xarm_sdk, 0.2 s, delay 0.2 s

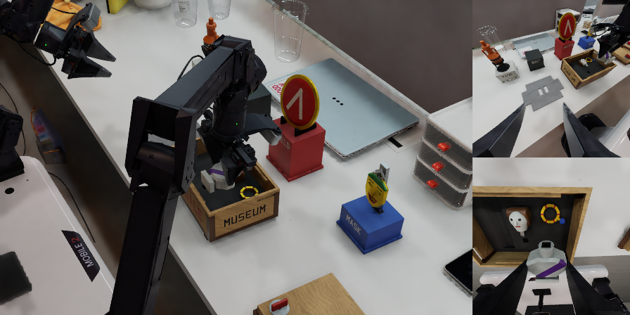R 320 -73 126, -9 0 -100, -10 -100 0, 56. L 247 268 200, 73 -43 -53, -51 -86 0, 59. Camera -118 -784 890, 41 63 -66, 84 -55 0
right.set_servo_cartesian([320.1, -72.6, 126.4, 179.8, 5.0, -5.5])
right.set_gripper_position(548)
left.set_servo_cartesian([247.3, 268.3, 200.0, 179.8, -58.1, -30.4])
left.set_gripper_position(584)

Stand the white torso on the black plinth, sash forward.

right.set_servo_cartesian([346.9, -51.6, 147.9, 180.8, -9.2, -5.3])
right.set_gripper_position(148)
left.set_servo_cartesian([247.3, 268.3, 200.1, 179.9, -58.1, -30.5])
left.set_gripper_position(587)
